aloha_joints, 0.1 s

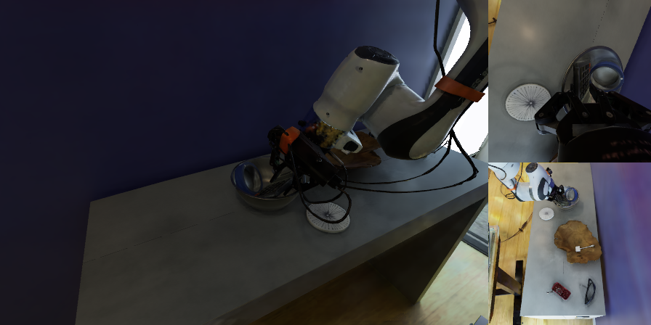R joints 42 37 -5 -117 -35 180 146, 508 443 69, 35 22 -91, 88 26 40, 43. Camera 138 763 436, 74 -43 -53, -51 -86 -2
[0.734, 0.650, -0.092, -2.049, -0.619, 3.138, 2.555, 0.49]

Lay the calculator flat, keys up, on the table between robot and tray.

[0.710, 0.627, -0.065, -2.054, -0.614, 3.114, 2.540, 0.36]
